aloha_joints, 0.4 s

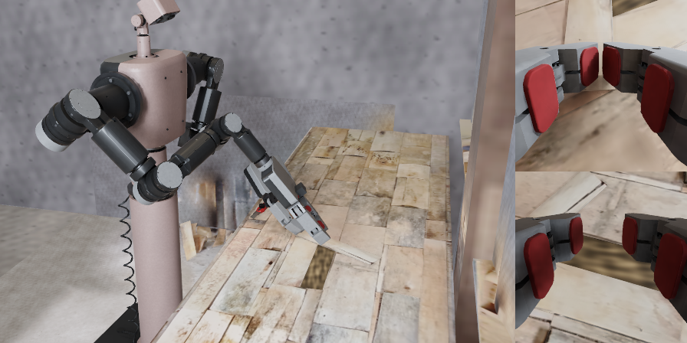R joints -49 99 -160 85 5 -85 -126, 593 -91 95, 58 20 -79, 31 -95 -1, 48. L joints -81 -111 154 -105 41 79 -29, 488 68 19, 64 -30 -71, -42 -91 0, 13. Camera 939 -1620 855, -32 88 -34, 94 34 0
[-1.414, -1.931, 2.691, -1.840, 0.710, 1.375, -0.504, 0.13, -0.861, 1.736, -2.793, 1.492, 0.079, -1.482, -2.191, 0.45]

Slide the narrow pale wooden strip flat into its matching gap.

[-1.404, -1.901, 2.713, -1.884, 0.665, 1.376, -0.453, 0.13, -0.922, 1.759, -2.734, 1.343, -0.005, -1.216, -2.340, 0.12]
